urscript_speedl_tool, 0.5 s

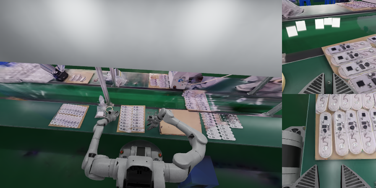R 94 1183 550, -40 91 2, 5 0 100, 44. L -263 1234 768, 34 54 77, 91 0 -41, 13. Camera 1255, 1 76 65, 100 -2 0

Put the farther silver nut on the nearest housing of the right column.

speedl(in_tool([0.000, 0.000, 0.000, 0.00, 0.00, 0.00]), a=5) # right
rq_move(161) # right
speedl(in_tool([-0.004, 0.001, 0.005, 0.00, 0.01, 0.00]), a=5) # left
rq_move(223) # left
